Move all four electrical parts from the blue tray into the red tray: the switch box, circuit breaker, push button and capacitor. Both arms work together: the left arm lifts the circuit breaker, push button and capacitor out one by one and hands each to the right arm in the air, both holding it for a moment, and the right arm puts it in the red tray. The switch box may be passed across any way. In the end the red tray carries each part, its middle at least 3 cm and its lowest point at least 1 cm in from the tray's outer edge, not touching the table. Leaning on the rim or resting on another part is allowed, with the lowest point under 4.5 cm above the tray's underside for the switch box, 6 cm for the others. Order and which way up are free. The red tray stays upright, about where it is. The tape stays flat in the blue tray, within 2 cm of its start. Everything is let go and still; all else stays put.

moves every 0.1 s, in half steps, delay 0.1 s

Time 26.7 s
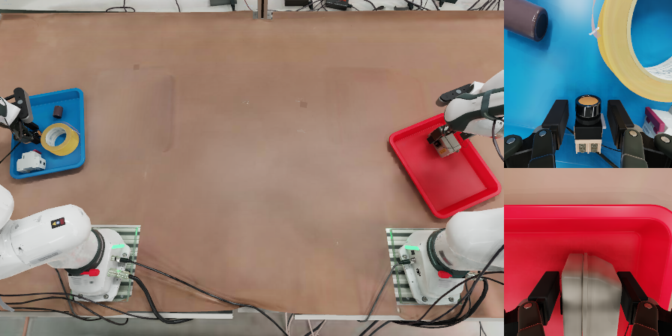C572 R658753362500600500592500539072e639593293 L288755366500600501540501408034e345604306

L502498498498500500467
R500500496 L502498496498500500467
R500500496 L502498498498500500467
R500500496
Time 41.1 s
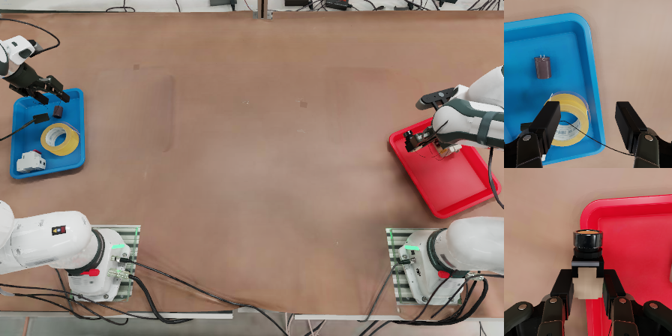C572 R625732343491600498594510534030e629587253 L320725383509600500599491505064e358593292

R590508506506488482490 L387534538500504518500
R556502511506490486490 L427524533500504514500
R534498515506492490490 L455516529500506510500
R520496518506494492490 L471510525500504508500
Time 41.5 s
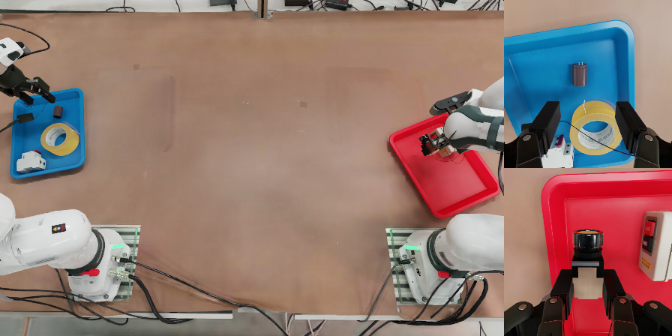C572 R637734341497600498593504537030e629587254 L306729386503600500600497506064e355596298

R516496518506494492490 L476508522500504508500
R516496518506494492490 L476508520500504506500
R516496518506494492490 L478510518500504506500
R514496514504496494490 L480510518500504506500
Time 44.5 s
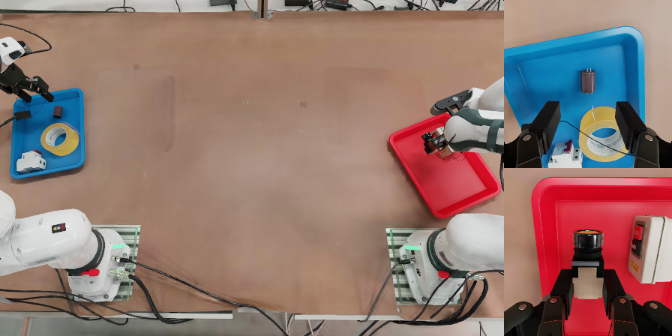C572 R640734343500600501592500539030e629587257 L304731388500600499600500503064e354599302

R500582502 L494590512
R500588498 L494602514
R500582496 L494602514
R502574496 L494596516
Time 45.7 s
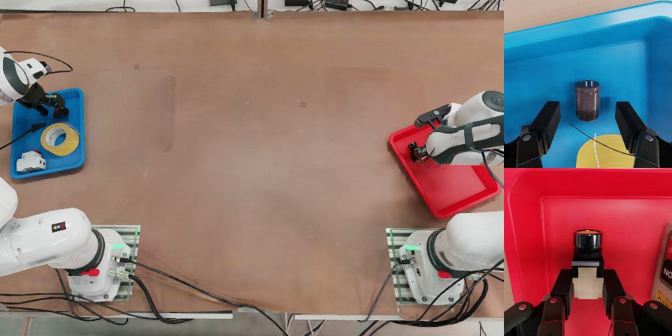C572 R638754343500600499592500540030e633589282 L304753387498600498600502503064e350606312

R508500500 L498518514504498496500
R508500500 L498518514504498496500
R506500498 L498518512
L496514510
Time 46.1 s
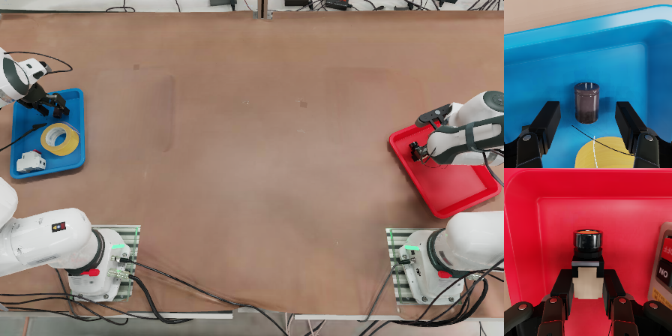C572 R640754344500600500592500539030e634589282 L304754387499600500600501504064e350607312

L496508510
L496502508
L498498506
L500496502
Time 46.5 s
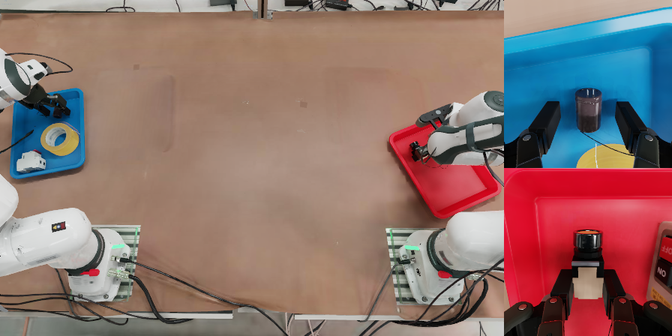C572 R640754344500600500592500539030e634589282 L303756389499600500600501503064e349608313

L502496498
L502498496
L502498496
L502498496
L502498496
L502498496
L502498496
L502498496
R500500500500500500540 L502498496498500498460
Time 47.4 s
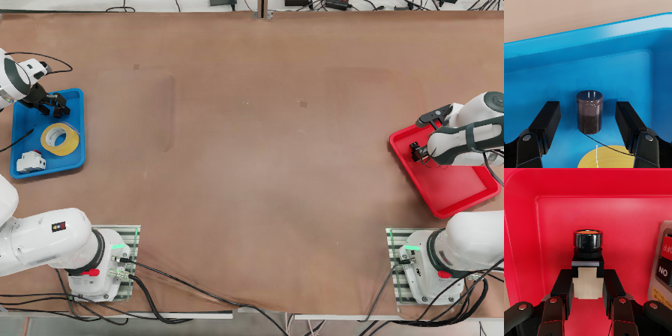C572 R640754343500600500592500539030e634589282 L303756389499600500600501503064e349608314

R500500500500500500540 L502498496498500498460
R500500500500500500540 L502498498500500498460
R500500500500500500540 L502496500500500500460
R500500500500500500532 L502496502500500500469
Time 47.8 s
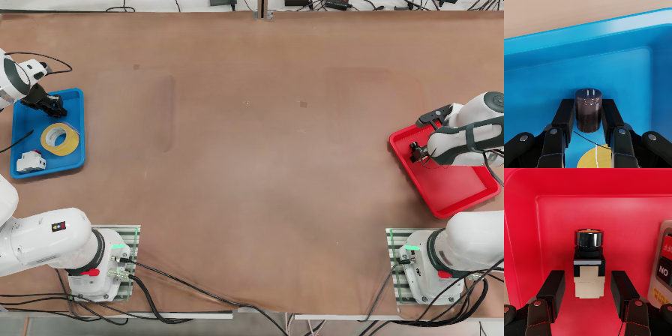C572 R640754343500600500592500539061e634589282 L303756388500600500600500503029e349608314

R500498500500500500520 L502496502500500500471
R500498500500500500508 L502496502500500500471
L500496500500500500471
hold
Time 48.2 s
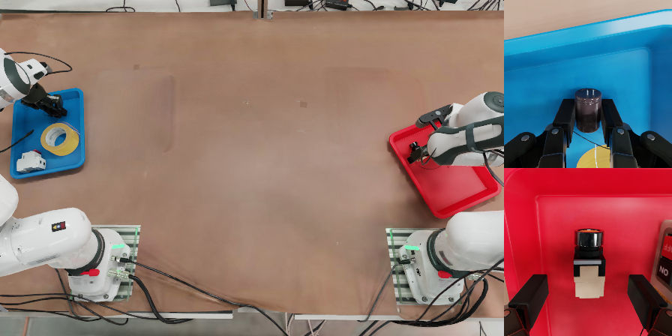C572 R640754343500600500592500539081e634589282 L303755389500600500600500503029e349608313

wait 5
R500480500 L500482498
R500462500 L500462498
R500422500 L498424498
R498388500 L498394498
R488366502 L508378494
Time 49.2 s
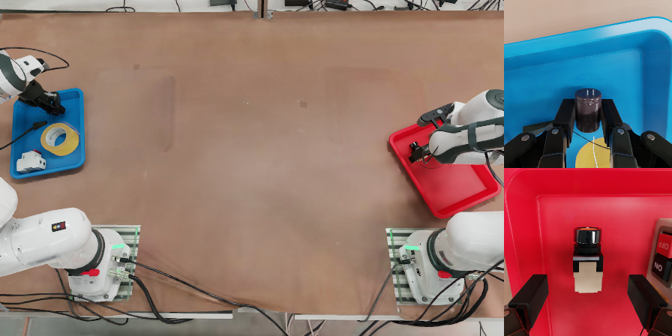C572 R640749343501600499592500539081e632588274 L304748389502600500600498504029e350605309

R476358506504496504500 L518376490500500502490
R446380507504490510500 L552402483498500498490
R420406508504484516500 L585432476498500496490
R390432514502478522500 L625462469496500492490
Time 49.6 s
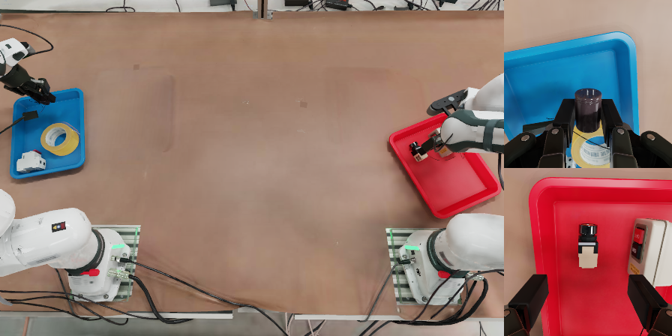C572 R638733344501600500591499542081e629587256 L308732390505600501600495502029e354599301

R372450517501474526500 L653480467496498488490
R360456521499470528500 L675484468498498484490
R355456523499468528500 L681480468498496482490
R353454525501468528500 L681476466500496482490
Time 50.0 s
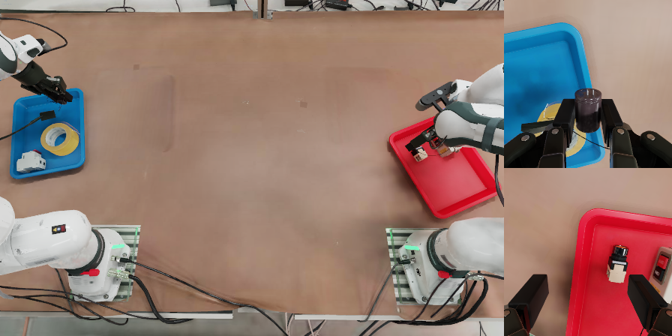C572 R619726346491600502583506555081e631588248 L333727386514599499599486500029e360593293

R353452525501468528500 L677472466500496482490
R353452525503468530500 L675472466500494482490
R353454523503468530500 L675472466500494482490
R351456525503468530500 L675474466498494482490
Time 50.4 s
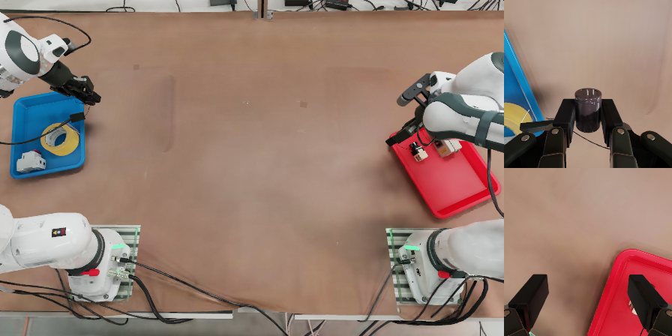C572 R602720349481598503574512567081e633588249 L357723383523597499597477499029e364591287

R351458525503468528500 L673474466498494482490
R349462527503468528500 L671474468498494482490
R349464531503468526500 L671474470500494482490
R349466533503468526500 L669474469500494482490
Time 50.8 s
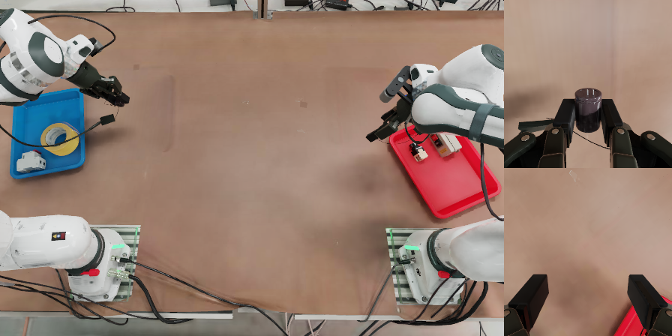C572 R582713351470595504560516578081e635588251 L385719380534594499594466499029e369589281

R349468537505468526500 L669476469498494482490
R349468539507470526500 L667476471498494484490
R349470539509470526500 L665478473500494484490
R347470539511472526500 L665478477500494484490
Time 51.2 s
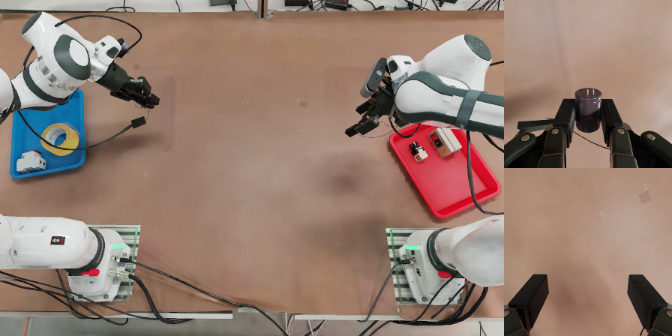C572 R561706354458591502543518589081e633587258 L416714375546589497589454498029e373588277

R347470539511472526500 L664480481502492484490
R345468539511472526500 L664480483500492484490
R345468539513472526500 L664478485500492484490
R343468539515472526500 L666478489500492484490
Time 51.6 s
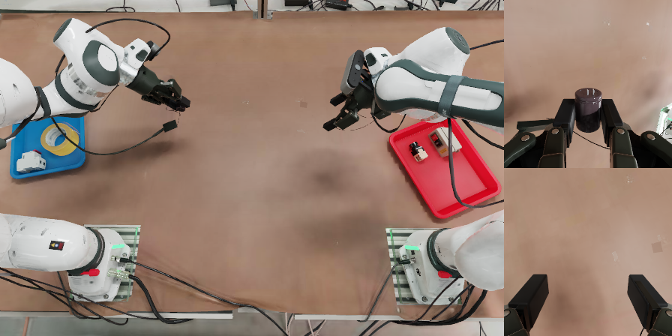C572 R541701357448585502527515595081e629587265 L442710369555583497583445497029e376588275

R341470539515474526500 L668480495500492482490
R341470537515474526500 L672484500500492482490
R339472537517476526500 L674490502498492482490
R347474537518478524500 L668496505496492484490
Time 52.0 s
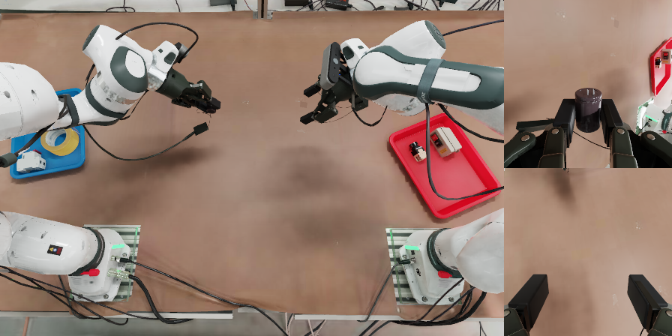C572 R524696360439579501514509599081e624588271 L464704365563578498577437495029e379588275

R353476537518478522500 L660500509496492484490
R379482532514484518500 L626506515496490488490
R401488528510488516500 L596510518496490492490
R434496523504494512500 L556516523496490496490
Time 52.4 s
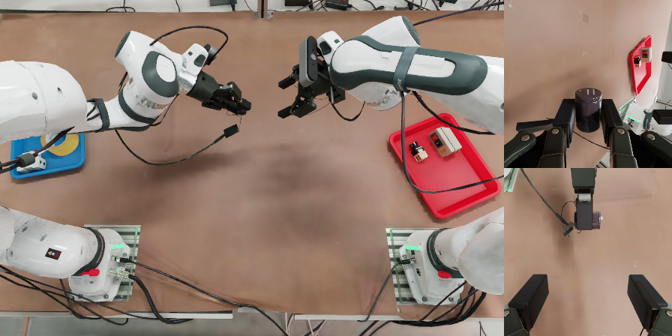C572 R508691363433574501503501600081e618589277 L486701362570572498572430495029e383590280

R454500517502498510500 L528516525496490498490
R468502513500500508500 L512516524498490500490
R472502509500500506500 L506516522498490502490
R472502507498500506500 L504516520498492502490
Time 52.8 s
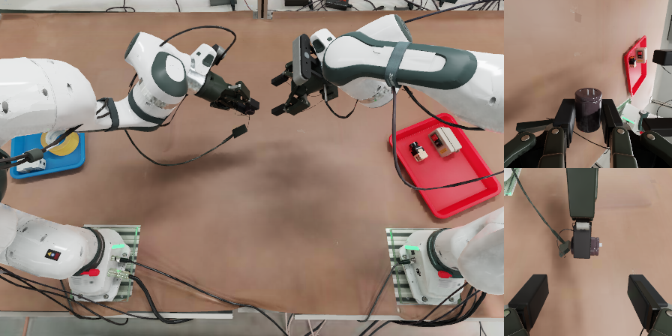C572 R504691364431572501501499600081e616590280 L491701363571570497570429496029e385591283

R474502507498500506500 L506516520498492502490
R476502508 L506516518498492502490
R482504506 L506512512
R488504504 L506508506
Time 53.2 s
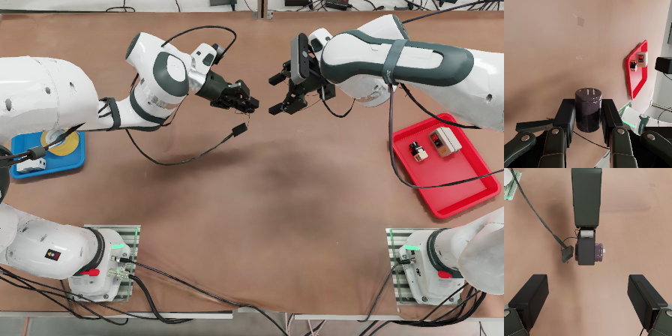C572 R502691365430571501501500600081e615591281 L491702365571571499571429498029e385592285

R494502502 L504502500
hold
R502496498 L498496498
R504496496 L496496498
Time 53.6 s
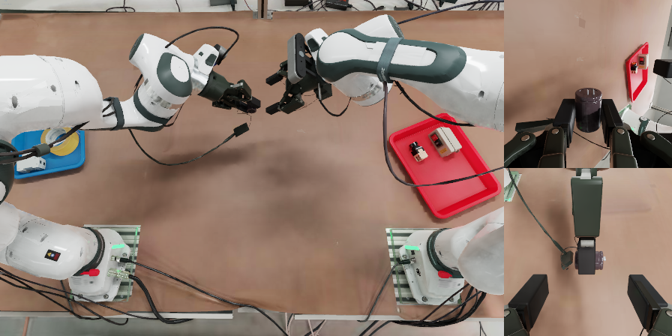C572 R500692365429571500501500600081e613591282 L492703365570571499571430499029e386592286

R504496496 L496496498
R504496496 L496496498
R504496496 L496496498
R504496496 L496496498
R504496496 L496496498
R504496496 L498496498
R496508498 L498496496
R486520500 L498496496
R470536499 L498498496
R458552501 L496500496
R450564505 L496502496
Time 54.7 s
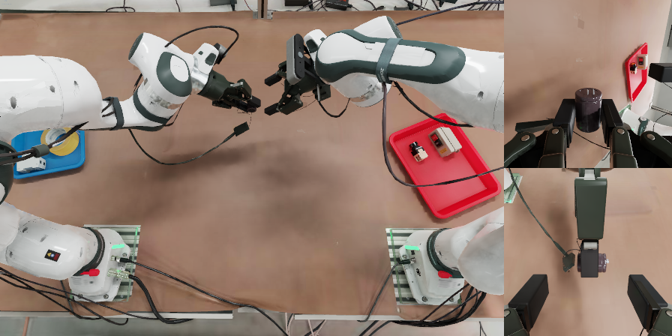C572 R498692364429570500501500600081e613592283 L492703366571571500571429499029e386592286

R444568511 L496502496
R446560517 L496504496
R450552519 L496502496
R462540519 L496502498
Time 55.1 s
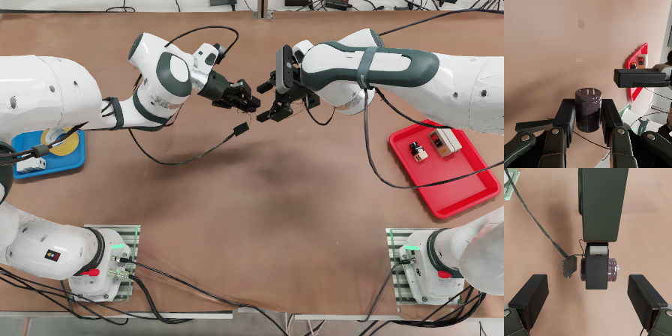C572 R493699363429571500500501600081e608594286 L492703366570571500571430499029e386592286

R470530517
R480520516
R484514516
R488510514
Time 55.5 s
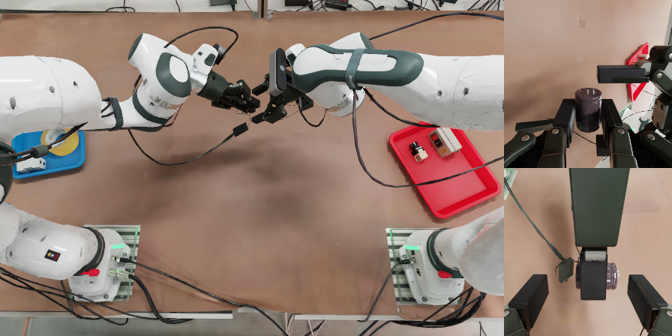C572 R490703364429571500500501600081e605596289 L491703365570571500571430499029e386592285

R488510512
R490512512
R490512512
R490512510
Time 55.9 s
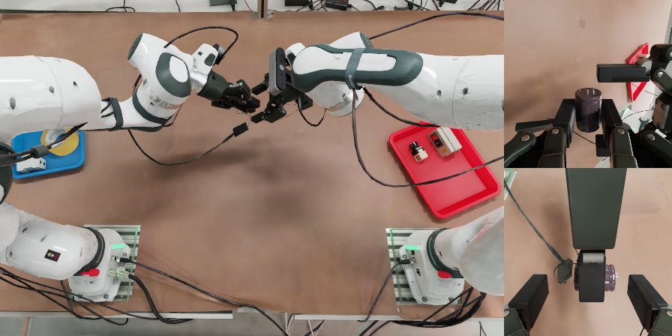C572 R489703364429571500501500600081e605596290 L491703365570571500571430499029e386592285

R492510508
R494506504
hold
hold
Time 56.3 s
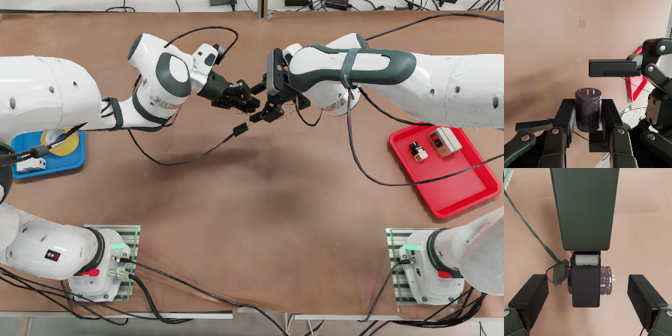C572 R488705365429571500501500600081e603597291 L491703365570571500571430499029e386592285

R502496498
R504496498
R504496498
R504498498
R504498498
R504498498
R504498498
R504498498
R504498498500500500460
R504498498500500500460
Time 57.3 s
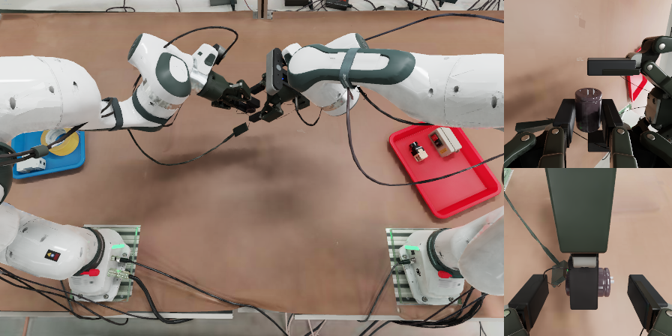C572 R488704366429571500501500600081e603597291 L491703365570571500571430499029e386592285

R504498498500500500460
R504498498500500500460
R504498498500500500460
R504498496500498500460
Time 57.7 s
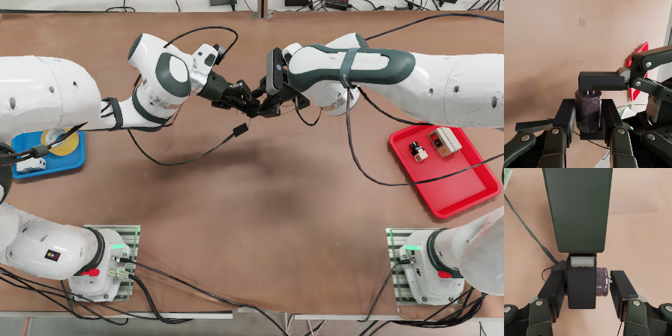C572 R488704366429571501501500600047e603597291 L491703365570571499571430499029e386592285

R504498496500498500460
R504498496500498500460
R504498496
R502498496
R502500496
R502500496
R502500496
R502500496
R502500496
R502500496
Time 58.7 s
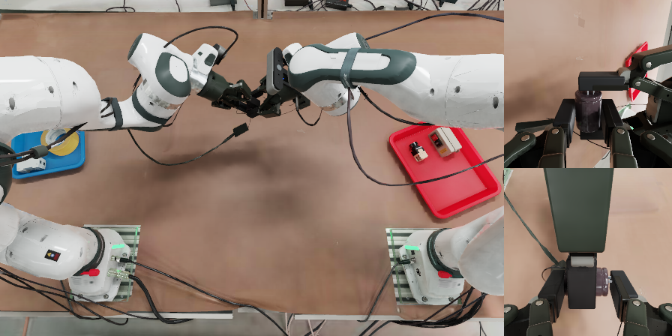C572 R488704366429571500500500600047e603597291 L492703365570571499571430499029e386592285

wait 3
L498502504
L498502504
L498502504
L498502504
L498502504
L498502504
L498502504500500500540
L496500504500500500540
L496500504500500500540
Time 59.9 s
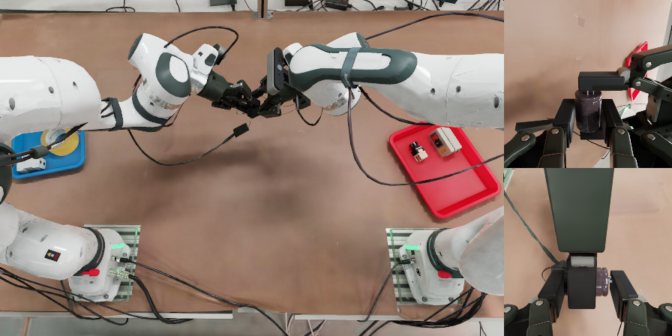C572 R488704365429571499500500600047e604597291 L491703365570571499571430500039e386592285

R500500504 L498498500500502500540
R498500512 L496488490500504500532
R496502514 L488474486500504500520
R498504514 L462454483500504500507
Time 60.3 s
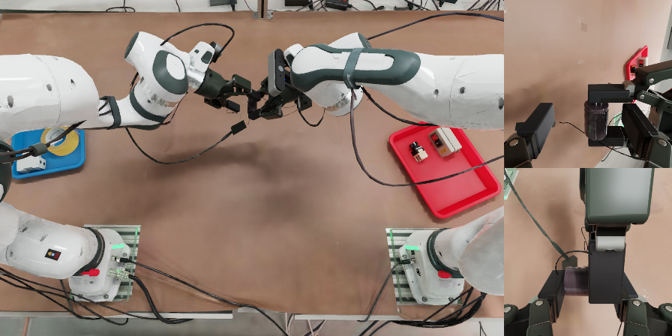C572 R489703364429570499499501600047e604596290 L489703367570571501571430501079e385592285

R498506512 L436434481
R522510510502502496490 L401440470492498506500
R548514507502502494490 L373456459486492512500
R594520502502500488490 L349488445478482518500
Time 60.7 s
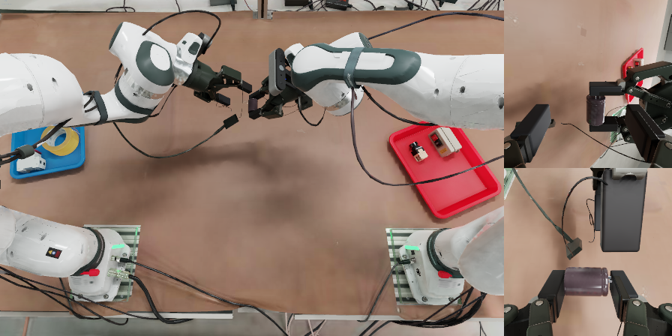C572 R490704364429571499500501600047e605596290 L481696370571570501570429502083e382590280

R634522497504498484490 L337514437472474521500
R670522488504496478490 L327534432468468523500
R688520478502496478490 L321542432466466523500
R699518468502494476490 L319542434466464523500
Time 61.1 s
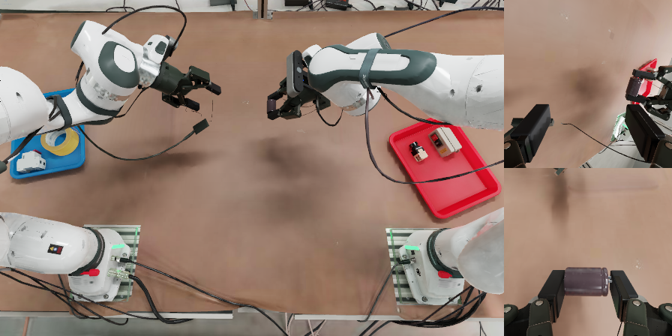C572 R511709366436577501500499600047e611593286 L453700366563577501575438523083e377587268

R701518464502494476490 L319540436466462523500
R699518460502494476490 L321538438468460523500
R695518458502494478490 L323536438470460523500
R693518458502494478490 L325536438472458523500
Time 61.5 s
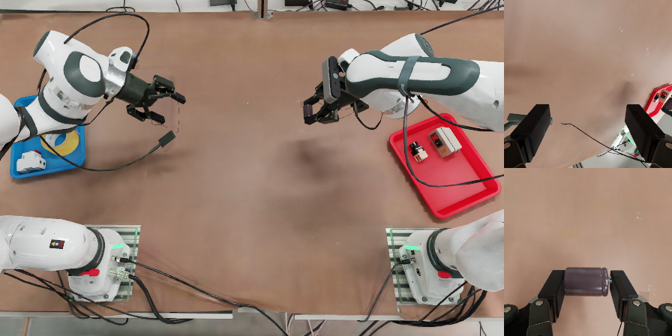C572 R540714363446584501499498600047e622589277 L425708361554584501574452547083e374587261

R691518458502494478490 L327536440472458523500
R689518458502494478490 L327536442474456523500
R687518458502494478490 L329536444474456523500
R687516456502494478490 L329536446476456524500
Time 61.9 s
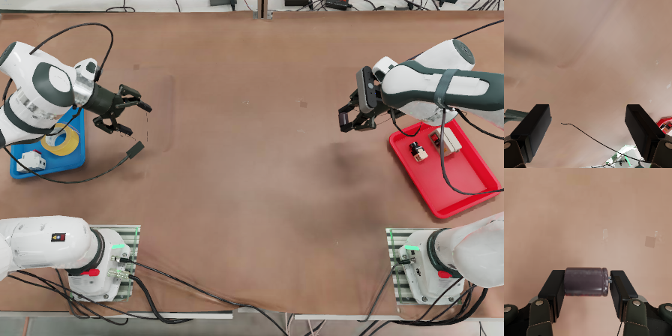C572 R569718358456590501497497600047e630587268 L397715356544590501565467568083e373587256

R685516456502494480490 L331536447476454524500
R683514454502494480490 L331538451478454524500
R683514454502494480490 L331538455480452524500
R681514452502494478490 L329542458484452524500
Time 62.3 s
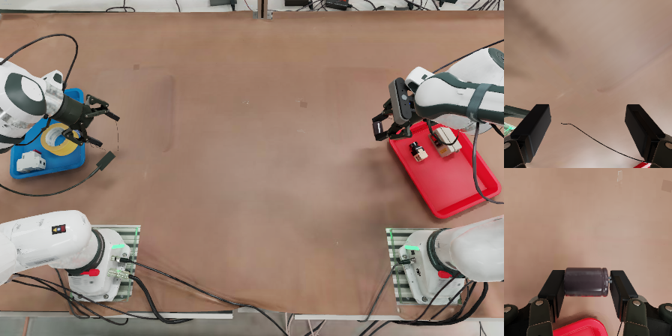C572 R597723352467594500494498600047e634587259 L370721350534594500549482585083e373587257

R681514452502494478490 L329546462484452524500
R679514452502494480490 L327552464484452524500
R679514450502494480490 L327556468484452524500
R679516450502494480490 L327558472486452522500
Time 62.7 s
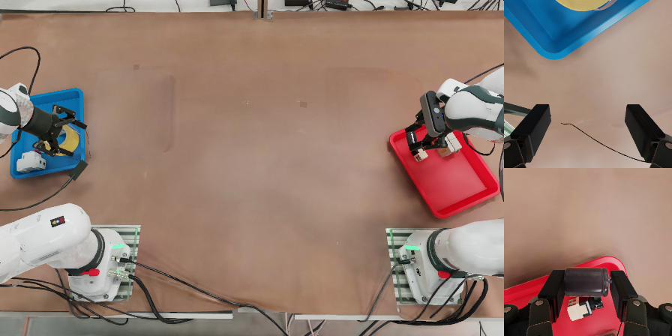C572 R621727346476597500492498600047e636588252 L346726345524597502531490595083e371587259

R679516448502494478490 L326558476486452522500
R679516448502494478490 L326556480488450522500
R679518450504494478490 L324556484488450522500
R675518452504494478490 L328554486490452520500
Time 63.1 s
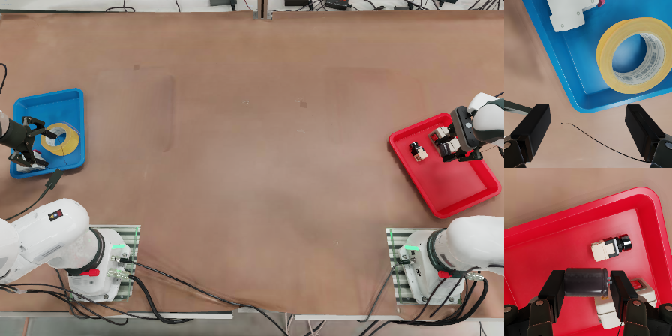C572 R652731337488599499489500599047e635588248 L315735339511599502503498600083e363587269

R669518453504494478490 L332554489492454520500
R641518461504494480490 L360546493494462516500
R617518470502494484490 L386540498494470514500
R574516486500496488490 L432526505496482508500
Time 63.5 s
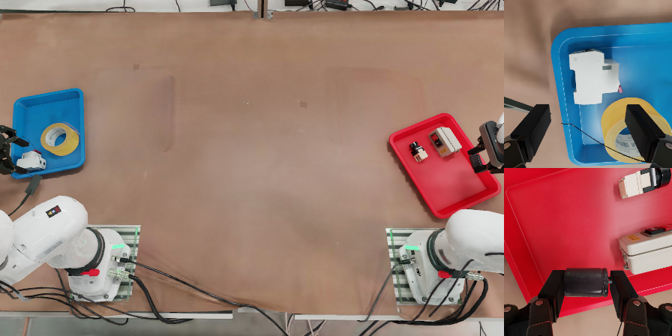C572 R671733330496600501488499599047e634588247 L295740335503600502483499599083e354589277

R544512497498496492490 L466514511496490506500
R526508505498496494490 L490504514498496504500
R520506508500496496490 L498500512
R520504510 L502498512
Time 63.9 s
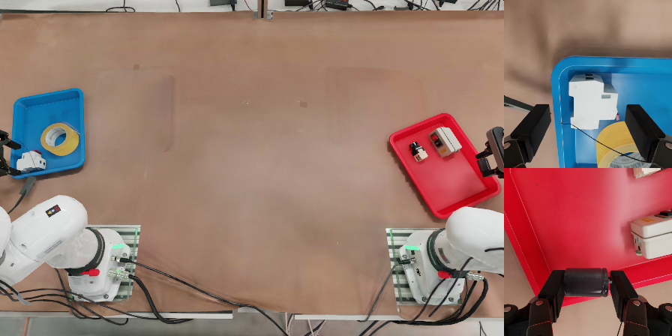C572 R676734327498600501487499599047e634588249 L288743335502600501477500597083e350591281

R520502510 L502498510
R518502508 L504498510
R514502506 L504498510
R508502506 L504500506
